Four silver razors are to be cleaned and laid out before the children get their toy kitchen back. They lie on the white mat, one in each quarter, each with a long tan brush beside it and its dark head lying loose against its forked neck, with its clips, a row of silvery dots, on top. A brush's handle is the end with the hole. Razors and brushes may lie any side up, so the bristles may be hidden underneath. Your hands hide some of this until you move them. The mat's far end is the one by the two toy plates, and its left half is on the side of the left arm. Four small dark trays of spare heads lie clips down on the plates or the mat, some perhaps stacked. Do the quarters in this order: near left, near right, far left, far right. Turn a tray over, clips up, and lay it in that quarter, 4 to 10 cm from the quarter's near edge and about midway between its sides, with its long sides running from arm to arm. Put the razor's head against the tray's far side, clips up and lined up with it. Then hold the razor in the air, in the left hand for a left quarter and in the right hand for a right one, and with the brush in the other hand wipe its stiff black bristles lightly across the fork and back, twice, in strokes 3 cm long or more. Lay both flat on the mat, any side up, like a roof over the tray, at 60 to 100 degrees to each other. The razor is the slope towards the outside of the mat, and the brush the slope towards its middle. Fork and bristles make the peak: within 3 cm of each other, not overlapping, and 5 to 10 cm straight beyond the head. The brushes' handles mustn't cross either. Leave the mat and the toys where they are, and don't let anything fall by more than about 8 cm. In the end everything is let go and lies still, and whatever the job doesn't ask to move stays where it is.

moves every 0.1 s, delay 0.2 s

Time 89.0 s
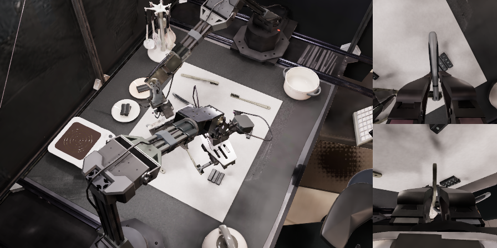C556 R499735384542572445411520459003 L520731371507600498453505588009

R488495511500503500497
R489497507
R487498506499502501497
R486500506
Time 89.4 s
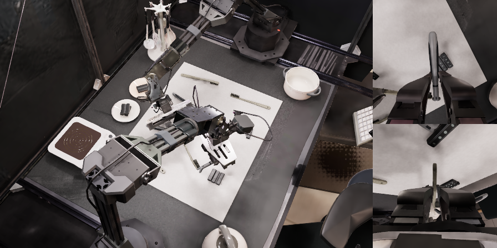C556 R497736388542572445411522461003 L520731371507600498453505588009

R485500506499503501497
R485502505499503500497
R486503505
R488502504
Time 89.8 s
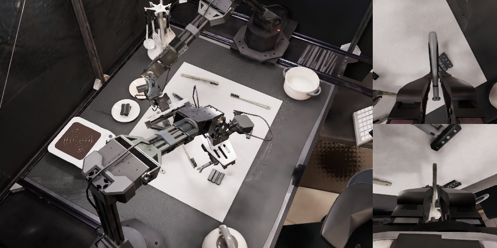C556 R495736389541572444410522463003 L520731371507600498453505588009

R490500503
R492499502
R493499502
R493499502
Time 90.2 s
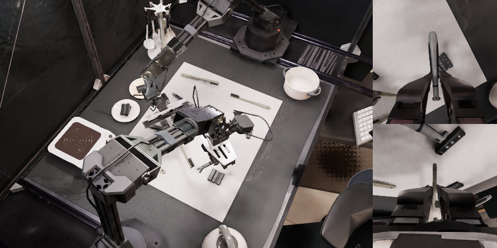C556 R494737390541572443410523464003 L520731371507600498453505588009

R493499502
R494500502
R495499502
R498499500
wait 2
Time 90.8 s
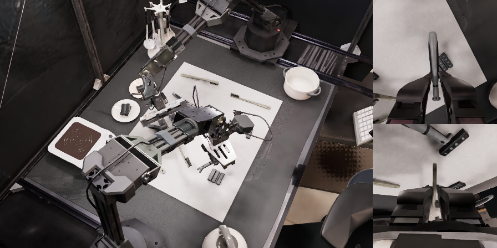C556 R492737390540571443409522464003 L520731371507600498453505588009

hold
R491502505501502501497 L500500500501523500492
R483504509502503502497 L500500500503547499492
R479496521501502506497 L500500500504554499492
R481487531501499509497 L500500502503551499492
R487483530501498510497 L499500502502539499492
